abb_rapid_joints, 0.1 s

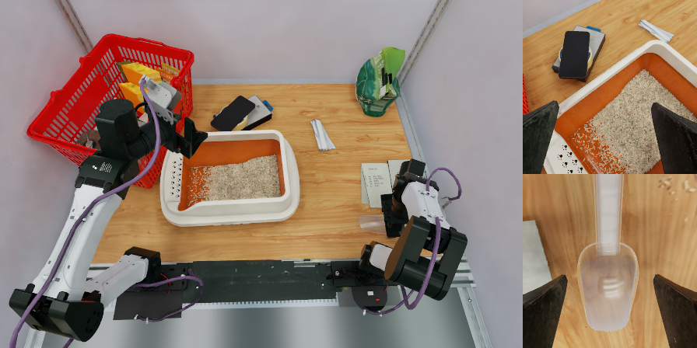R joints -25 67 33 -50 18 69, 144 -396 26, -4 -32 -95, -100 8 2, 88. L joints -14 55 63 -24 24 6, 293 167 325, 75 -61 -27, -63 -78 3, 88. Camera -182 22 934, 48 -3 -87, -3 -100 2
T_ROB_R: MoveAbsJ [-24.8,67.3,33.2,-49.8,17.7,68.8], vmax, fine, tool0;
T_ROB_R: g_MoveTo 87.7;
T_ROB_L: MoveAbsJ [-14.2,55.3,62.6,-24.2,24.3,6.1], vmax, fine, tool0;
T_ROB_L: g_MoveTo 87.8;

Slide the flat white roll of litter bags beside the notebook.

T_ROB_R: MoveAbsJ [-24.8,64.5,41.7,-60.8,17.7,68.5], vmax, fine, tool0;
T_ROB_R: g_MoveTo 88.2;
